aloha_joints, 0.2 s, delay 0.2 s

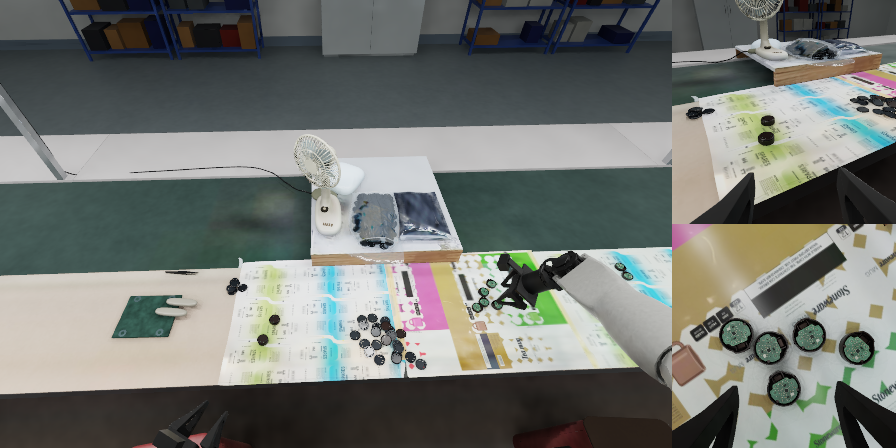R joints -40 -39 52 38 -11 -7 54, 679 -423 68, 25 39 -88, 84 -54 0, 60. L joints -38 32 -2 -95 27 -30 19, 355 317 128, 90 -42 -9, -42 -91 1, 49. Torso joints -205. Base. Camera 158 62 900, 69 0 -72, 0 -100 0
[-0.661, 0.557, -0.037, -1.656, 0.475, -0.522, 0.332, 0.55, -0.699, -0.677, 0.909, 0.660, -0.190, -0.118, 0.938, 0.67, -0.205, 0.000, 0.000, 0.000]

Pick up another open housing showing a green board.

[-0.661, 0.557, -0.037, -1.656, 0.475, -0.522, 0.332, 0.56, -0.714, -0.642, 0.915, 0.581, -0.182, -0.074, 0.938, 0.68, -0.205, 0.000, 0.000, 0.000]
